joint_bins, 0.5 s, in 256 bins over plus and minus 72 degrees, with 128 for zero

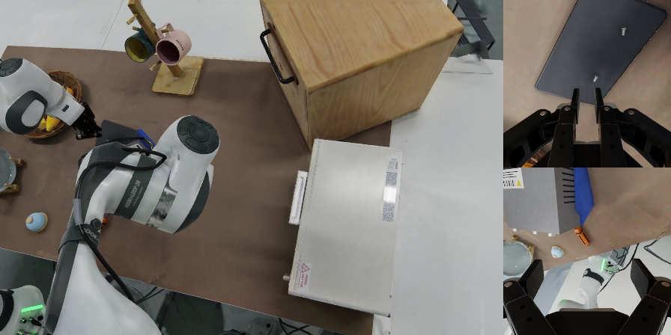R joints 20 -21 -12 -135 38 108 39, 390 -158 243, -14 62 -77, -70 -61 -36, 87. L joints -46 22 30 -106 -15 124 62, 603 204 59, 0 0 -100, -93 -36 0, 21. Camera 254 -572 924, 31 24 -92, 20 -96 -18

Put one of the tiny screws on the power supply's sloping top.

128 128 128 128 128 128 128 255 128 129 128 127 128 129 129 59
